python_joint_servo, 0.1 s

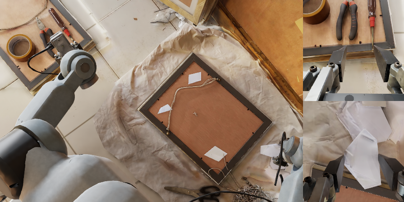R joints -38 65 -7 67 124 2 71, 482 -243 62, 7 0 -100, -95 -32 -7, 49. L joints 90 -73 -48 -109 -75 14 -74, 220 539 161, 9 56 -82, 99 -17 0, 39. Camera 137 47 1329, 13 13 -98, 69 -72 0
right.servo_j([-0.655, 1.130, -0.126, 1.163, 2.171, 0.032, 1.243])
right.gripper.move(0.049)
left.servo_j([1.575, -1.279, -0.842, -1.904, -1.312, 0.240, -1.287])
left.gripper.move(0.039)

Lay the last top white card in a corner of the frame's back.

right.servo_j([-0.620, 1.200, -0.201, 1.173, 2.135, -0.027, 1.246])
right.gripper.move(0.035)
left.gripper.move(0.040)
